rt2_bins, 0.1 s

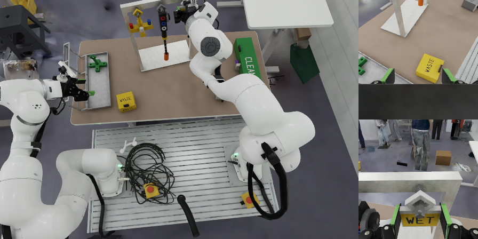R 593 -90 437, 93 15 -34, 16 -99 0, 62. L 339 395 264, 41 -58 -71, -82 -57 0, 80. Camera -182 3 1127, 34 -2 -94, -9 -100 -1

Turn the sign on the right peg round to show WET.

0 129 129 128 128 128 128 192 128 128 128 128 128 128 23
